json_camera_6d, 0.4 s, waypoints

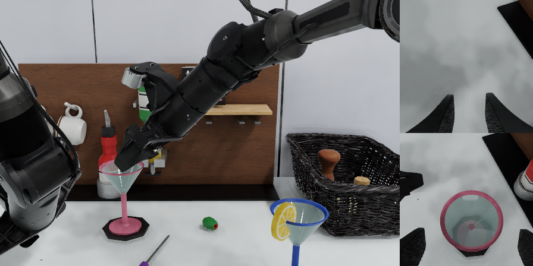R -97 31 643, -66 61 44, 36 -26 90, 86. L -250 136 608, -36 44 82, 53 -63 57, 27. Camera 355, 0 -96 -28
{"right": {"position": [-0.097, 0.031, 0.643], "rotation": [-0.664, -0.746, 0.050, 0.357, -0.258, 0.898], "gripper": 0.086}, "left": {"position": [-0.250, 0.136, 0.608], "rotation": [-0.768, -0.641, 0.011, 0.532, -0.628, 0.568], "gripper": 0.027}}

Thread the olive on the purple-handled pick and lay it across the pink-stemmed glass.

{"right": {"position": [-0.033, 0.066, 0.652], "rotation": [-0.688, -0.644, 0.333, 0.552, -0.167, 0.817], "gripper": 0.046}, "left": {"position": [-0.165, 0.142, 0.577], "rotation": [-0.358, -0.810, 0.465, 0.931, -0.272, 0.243], "gripper": 0.027}}
